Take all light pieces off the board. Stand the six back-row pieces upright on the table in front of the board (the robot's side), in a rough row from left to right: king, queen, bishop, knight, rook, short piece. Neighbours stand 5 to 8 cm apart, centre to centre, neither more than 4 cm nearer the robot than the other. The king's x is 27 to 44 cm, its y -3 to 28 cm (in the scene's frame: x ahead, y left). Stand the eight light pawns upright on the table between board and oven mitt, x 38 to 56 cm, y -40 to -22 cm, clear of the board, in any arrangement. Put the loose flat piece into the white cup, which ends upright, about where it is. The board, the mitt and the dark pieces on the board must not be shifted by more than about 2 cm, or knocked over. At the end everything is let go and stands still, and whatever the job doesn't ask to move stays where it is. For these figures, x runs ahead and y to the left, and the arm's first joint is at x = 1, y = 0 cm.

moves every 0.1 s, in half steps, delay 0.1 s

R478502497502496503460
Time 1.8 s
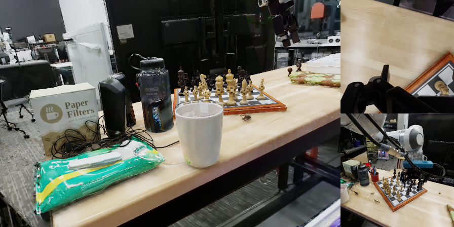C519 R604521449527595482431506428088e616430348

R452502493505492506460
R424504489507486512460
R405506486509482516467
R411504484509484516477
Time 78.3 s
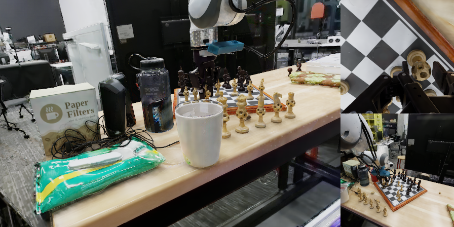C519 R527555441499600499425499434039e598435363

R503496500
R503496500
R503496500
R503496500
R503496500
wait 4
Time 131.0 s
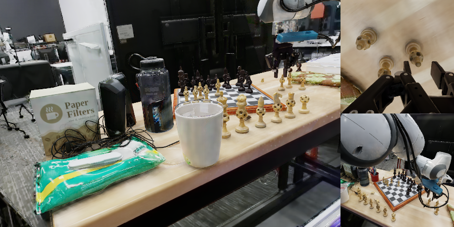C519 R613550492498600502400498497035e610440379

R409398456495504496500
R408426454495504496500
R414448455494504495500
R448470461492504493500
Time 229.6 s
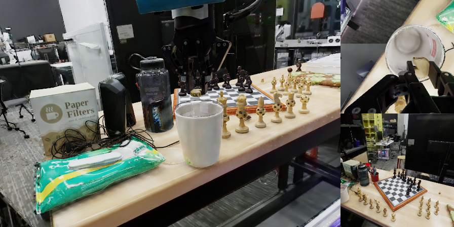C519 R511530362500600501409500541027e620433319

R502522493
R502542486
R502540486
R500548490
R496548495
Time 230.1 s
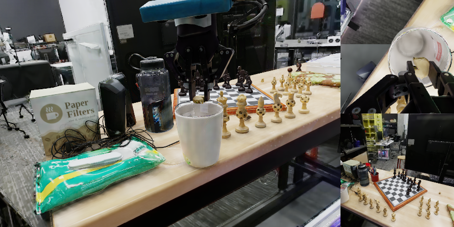C519 R513534361500600501409500541027e620433319

R493550498
R492548496
R490538497
R489532496
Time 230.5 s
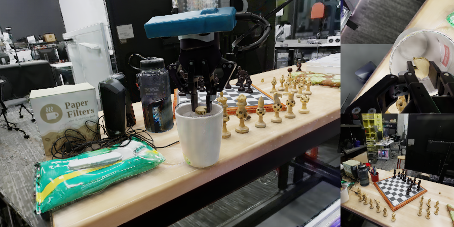C519 R513540360500600501409499540027e619433320

R488526497
R489526498
R489528498
R490528497
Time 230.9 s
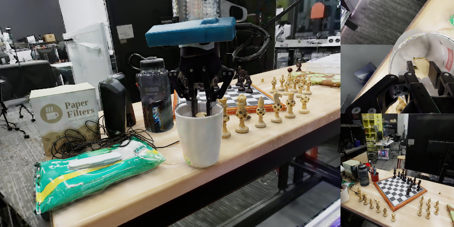C519 R513543360499600501408499540027e617433321

R490526497
R490520500
R490514500
R490510500
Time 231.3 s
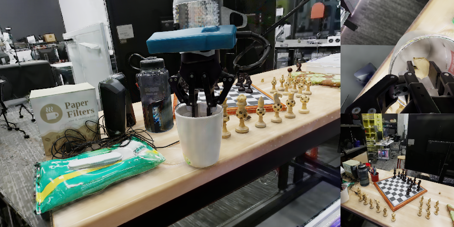C519 R513546360499600501408499540027e616432322

R490508500
R490508500
R491508502
R492504503
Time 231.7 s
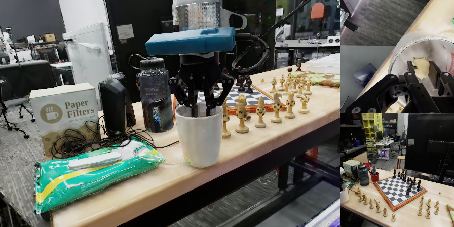C519 R513547360499600501408499540027e616432322

R494500505
R494496502
R496496501
R498496501
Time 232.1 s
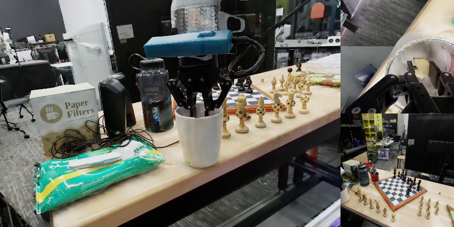C519 R512547360500600500409500541027e614432323

hold
hold
hold
hold
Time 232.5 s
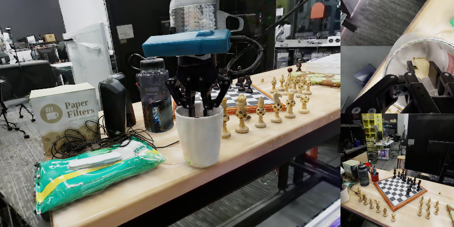C519 R511547360499600501409499541027e614432323

hold
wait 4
R503500500499500498514
R503502500499500498509
R502502499499500498509
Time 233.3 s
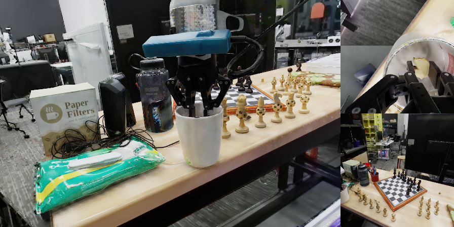C519 R512547360500600501409499541030e614432323

hold
hold
hold
R500478500
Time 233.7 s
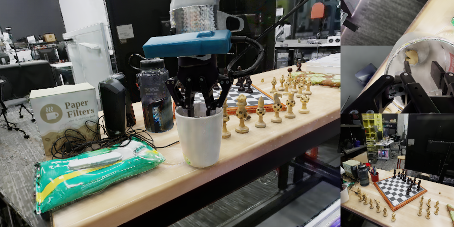C519 R512547360500600500409500541035e614432323

R500456500
R498424501
R500398503
R504382502
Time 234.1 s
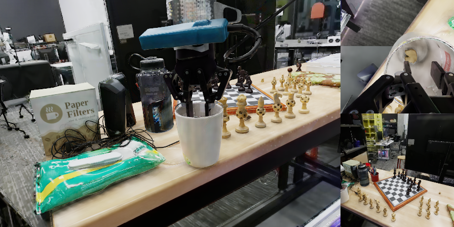C519 R511542360502600499409502541035e615432322

R506376501
R506386498502496503540
R506396495502494503540
R506432495502494503540
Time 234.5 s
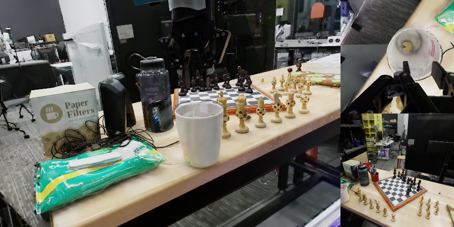C519 R511525361501600500410501543042e619433319

R506462495500494503540
R506486495500494503531
R506496495498494501522
R504498495498494501512
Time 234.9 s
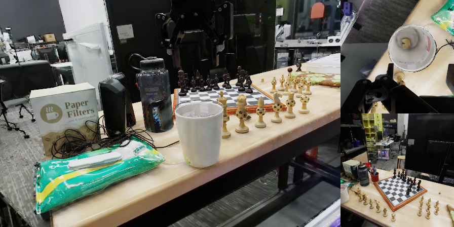C519 R511519361501600501410501543081e621434317

R504498495498494501500
R504498495500494503500
R504498495
R504500495
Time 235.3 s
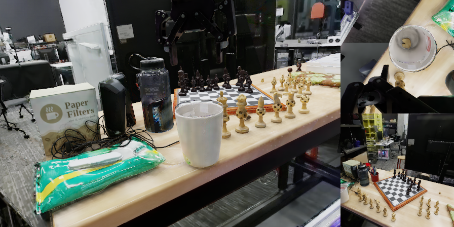C519 R511518360501600500409501541088e622434317

R503500498
R503502498
R503504498
hold
